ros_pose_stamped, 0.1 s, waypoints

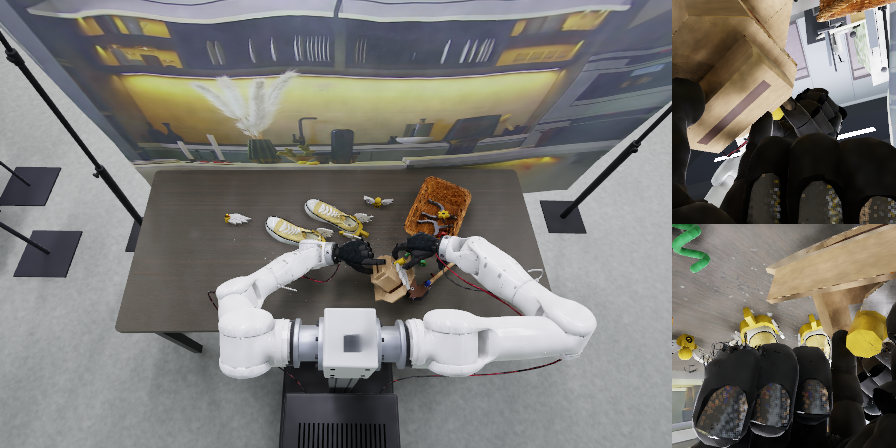R 319 -199 184, -51 60 -62, -84 -50 21, 31, tips 0 -136 203, 3 -172 196, 2 -128 109, 15 -127 98, 24 -125 89. L 320 -122 159, -39 -73 -57, 30 -68 67, 40, tips -21 133 195, -12 179 190, -18 123 105, -6 123 92, 0 126 80. Camera -151 42 1347, 47 -2 -88, 0 -100 2
right_pose: {position: {x: 0.3194, y: -0.1991, z: 0.1839}, orientation: {x: -0.757, y: 0.485, z: 0.418, w: 0.129}}
right_gripper: {position: 0.0309}
right_thumb: {thumb_x: 0.0001, thumb_y: -0.1363, thumb_z: 0.2033}
right_index: {index_x: 0.0027, index_y: -0.1719, index_z: 0.1960}
right_middle: {middle_x: 0.0023, middle_y: -0.1285, middle_z: 0.1094}
right_ring: {ring_x: 0.0151, ring_y: -0.1270, ring_z: 0.0978}
right_little: {little_x: 0.0244, little_y: -0.1251, little_z: 0.0894}
left_pose: {position: {x: 0.3201, y: -0.1218, z: 0.1592}, orientation: {x: 0.883, y: 0.057, z: -0.248, w: 0.395}}
left_gripper: {position: 0.0403}
left_thumb: {thumb_x: -0.0215, thumb_y: 0.1329, thumb_z: 0.1949}
left_index: {index_x: -0.0117, index_y: 0.1789, index_z: 0.1900}
left_middle: {middle_x: -0.0181, middle_y: 0.1227, middle_z: 0.1048}
left_ring: {ring_x: -0.0060, ring_y: 0.1228, ring_z: 0.0924}
left_little: {little_x: -0.0002, little_y: 0.1259, little_z: 0.0801}

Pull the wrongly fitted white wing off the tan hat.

right_pose: {position: {x: 0.3197, y: -0.1937, z: 0.1865}, orientation: {x: -0.759, y: 0.483, z: 0.417, w: 0.130}}
right_gripper: {position: 0.0000}
right_thumb: {thumb_x: 0.0085, thumb_y: -0.1433, thumb_z: 0.1995}
right_index: {index_x: 0.0069, index_y: -0.1649, index_z: 0.1924}
right_little: {little_x: 0.0243, little_y: -0.1251, little_z: 0.0894}
left_pose: {position: {x: 0.3204, y: -0.1209, z: 0.1585}, orientation: {x: 0.882, y: 0.059, z: -0.250, w: 0.395}}
left_gripper: {position: 0.0000}
left_thumb: {thumb_x: -0.0218, thumb_y: 0.1333, thumb_z: 0.1947}
left_index: {index_x: -0.0122, index_y: 0.1796, index_z: 0.1903}
left_ring: {ring_x: -0.0061, ring_y: 0.1229, ring_z: 0.0924}
left_little: {little_x: -0.0003, little_y: 0.1259, little_z: 0.0801}
